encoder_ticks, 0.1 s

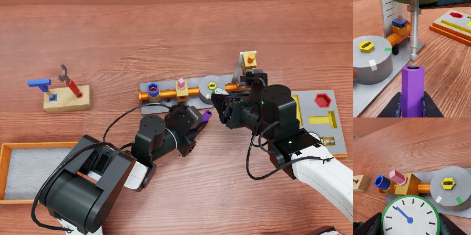R joints 21 84 37 16 -19 29, 359 -65 147, 65 58 -49, 27 -78 -56, 47. L joints -29 111 29 59 25 7, 328 -14 72, 52 -78 -34, -82 -57 6, 17. Camera 37 41 896, 35 1 -94, -3 -100 -2
2284,3001,2466,2226,1830,2375,47,1722,3308,2373,2725,2338,2125,17

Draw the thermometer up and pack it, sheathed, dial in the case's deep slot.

2284,3001,2466,2226,1830,2375,1,1719,3302,2375,2718,2336,2121,0
